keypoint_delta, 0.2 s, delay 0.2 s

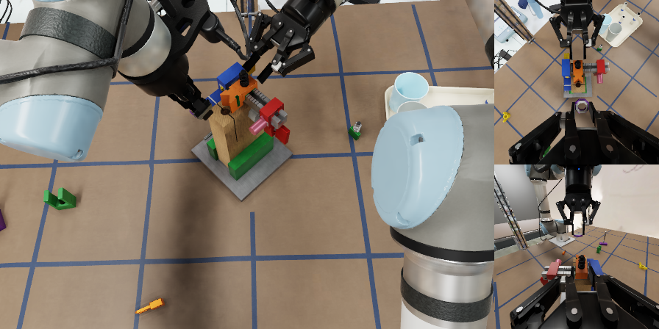R -8 539 430, -67 38 -64, -69 1 73, 33. L -103 499 335, 21 96 18, 68 -1 -73, 31. Camera 809, -4 91 41, 100 4 0

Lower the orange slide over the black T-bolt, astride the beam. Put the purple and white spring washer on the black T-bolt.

R561494525537553510526554511 L593472599436510476478510431
